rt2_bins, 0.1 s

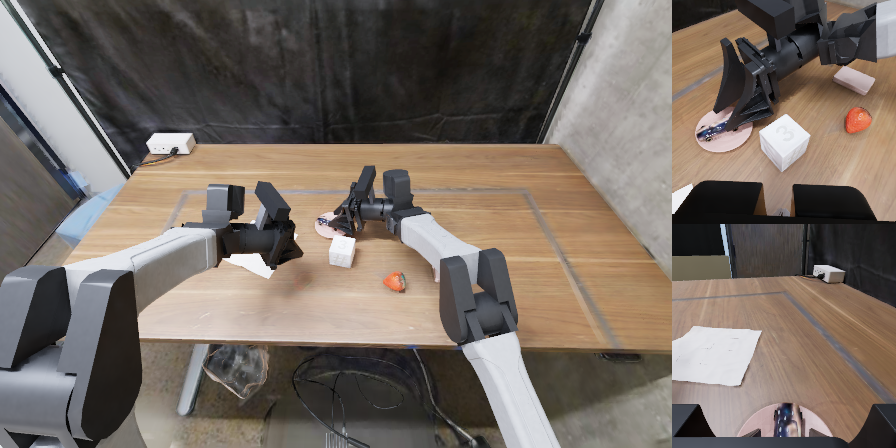R 621 41 34, 30 93 -22, 95 -30 3, 42. L 455 117 95, 44 -74 -51, -84 -54 5, 0. Camera 37 18 637, 68 2 -73, 2 -100 -2

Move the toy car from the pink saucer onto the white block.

0 128 130 126 128 129 128 106 128 128 128 128 128 128 255
